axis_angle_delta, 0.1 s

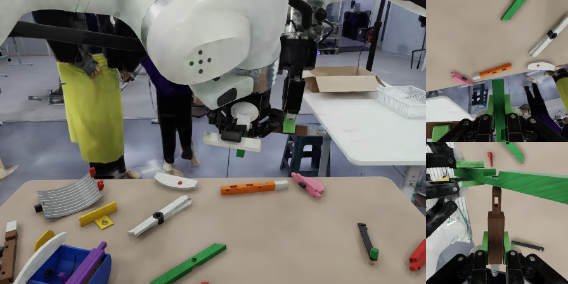R 489 -156 319, -36 11 -93, 92 -10 -37, 21. L 460 -65 304, 46 0 -89, 15 99 7, 14. Camera -90 -28 567, 90 3 -44, 3 -100 -2

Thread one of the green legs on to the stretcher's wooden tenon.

right position: 0.0 0.0 0.0; rotation: -0.39 0.90 -0.17 0.1; gripper: 0.0
left position: -0.1 -0.6 0.0; rotation: 0.58 0.47 0.67 0.3; gripper: 0.0
